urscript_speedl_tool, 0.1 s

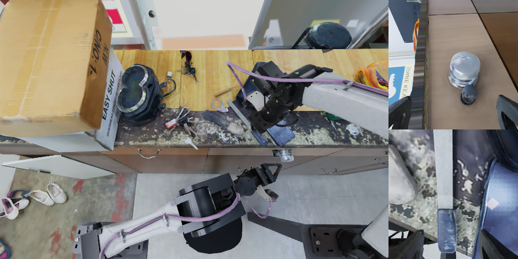R 223 558 241, -1 100 3, 84 -1 54, 49. L 291 673 107, 89 13 44, -13 99 -4, 77. Camera 797, -1 93 37, 100 1 0

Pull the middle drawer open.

speedl(in_tool([0.000, 0.000, 0.000, 0.00, 0.00, 0.00]), a=5) # right
rq_move(116) # right
speedl(in_tool([-0.004, 0.003, 0.012, 0.00, 0.00, 0.00]), a=5) # left
rq_move(40) # left
